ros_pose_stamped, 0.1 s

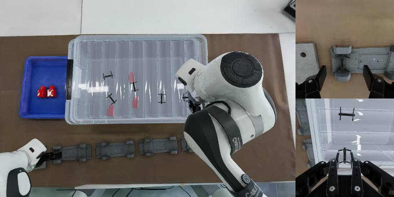R 534 -150 248, 1 1 -100, 100 2 1, 29. L 290 475 47, -6 -3 -100, 6 -100 2, 70. Camera 444 8 858, 14 0 -99, -1 -100 0
right_pose: {position: {x: 0.5341, y: -0.1499, z: 0.2478}, orientation: {x: -0.701, y: -0.713, z: -0.007, w: 0.001}}
right_gripper: {position: 0.0285}
left_pose: {position: {x: 0.2895, y: 0.4746, z: 0.0469}, orientation: {x: 0.999, y: 0.029, z: -0.030, w: 0.012}}
left_gripper: {position: 0.0698}

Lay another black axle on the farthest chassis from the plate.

right_pose: {position: {x: 0.4805, y: -0.1623, z: 0.2529}, orientation: {x: -0.809, y: -0.588, z: 0.001, w: 0.001}}
right_gripper: {position: 0.0000}
left_pose: {position: {x: 0.2837, y: 0.4563, z: 0.1344}, orientation: {x: 0.998, y: 0.056, z: -0.022, w: 0.003}}
left_gripper: {position: 0.0695}
